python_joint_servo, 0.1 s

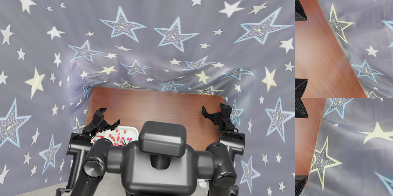R joints 32 -12 -23 -130 -7 40 29, 372 -345 200, 79 19 -58, 23 -97 0, 105. L joints 51 22 22 -133 7 21 -39, 271 274 192, 64 -46 -62, -59 -80 -1, 105. Camera 3 49 1396, 31 1 -95, 6 -100 1
right.servo_j([0.555, -0.214, -0.402, -2.269, -0.127, 0.690, 0.512])
right.gripper.move(0.105)
left.servo_j([0.888, 0.381, 0.383, -2.319, 0.114, 0.374, -0.680])
left.gripper.move(0.105)

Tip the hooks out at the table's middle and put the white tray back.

left.servo_j([0.798, 0.527, 0.324, -2.288, -0.015, 0.378, -0.877])
